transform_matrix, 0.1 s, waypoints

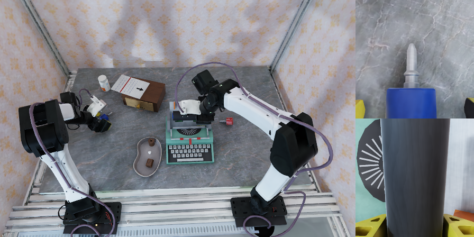R 328 -103 156, 30 18 -94, 95 -1 30, 40. L 416 332 17, 45 -45 -77, -71 -71 1, 78. Camera -161 14 866, 56 -3 -83, -4 -100 1
right matrix: -0.044 0.953 0.300 0.328 0.983 -0.012 0.181 -0.103 0.176 0.303 -0.937 0.156; gripper: 0.040
left matrix: 0.549 -0.706 0.446 0.416 -0.541 -0.708 -0.455 0.332 0.637 0.008 -0.771 0.017; gripper: 0.078

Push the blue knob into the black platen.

right matrix: -0.064 0.937 0.343 0.339 0.980 -0.006 0.201 -0.096 0.191 0.348 -0.918 0.153; gripper: 0.026
left matrix: 0.549 -0.709 0.442 0.416 -0.548 -0.705 -0.450 0.332 0.631 0.005 -0.776 0.018
